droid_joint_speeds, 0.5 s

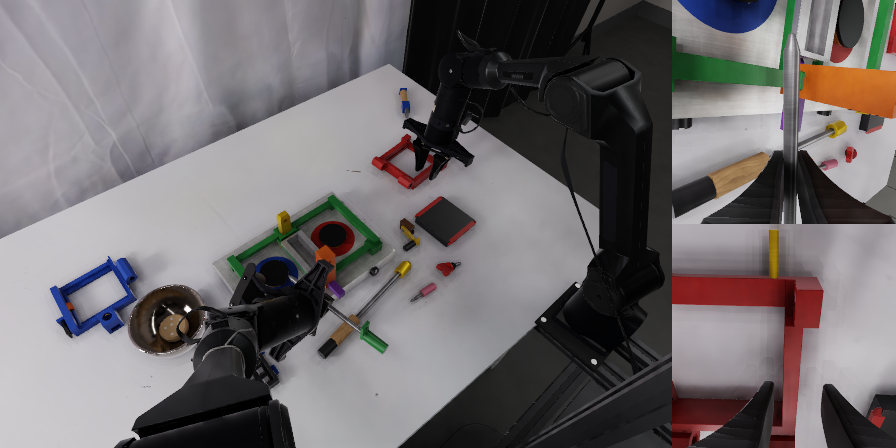R joints -17 124 -90 13 65 69, 406 -324 35, -3 19 -98, -99 -11 1, 30. L joints -25 96 -40 -83 36 35, 267 53 80, 18 -68 -71, 15 -69 71, 8. Camera 0 227 697, 49 -37 -79, -60 -80 0

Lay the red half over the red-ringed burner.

[0.01, 0.03, 0.05, 0.01, -0.07, -0.01, 0.70, 0.00, 0.00, 0.00, 0.00, 0.00, 0.00, 1.00]
